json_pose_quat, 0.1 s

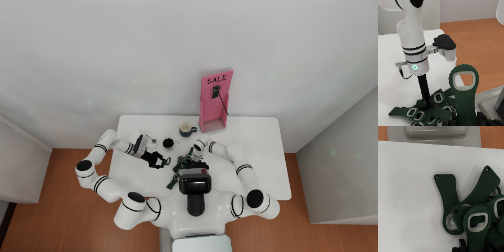R 313 -2 34, -4 13 -99, 3 99 13, 30. L 272 172 233, -19 -72 -66, -97 25 0, 34. Camera -107 21 1411, 46 0 -89, -3 -100 -1
{"right": {"position": [0.313, -0.002, 0.034], "rotation": [0.023, -0.012, -0.997, -0.067], "gripper": 0.030}, "left": {"position": [0.272, 0.172, 0.233], "rotation": [0.323, 0.557, -0.723, 0.251], "gripper": 0.034}}

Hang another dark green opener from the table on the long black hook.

{"right": {"position": [0.313, -0.003, 0.050], "gripper": 0.000}, "left": {"rotation": [0.324, 0.558, -0.722, 0.251], "gripper": 0.000}}
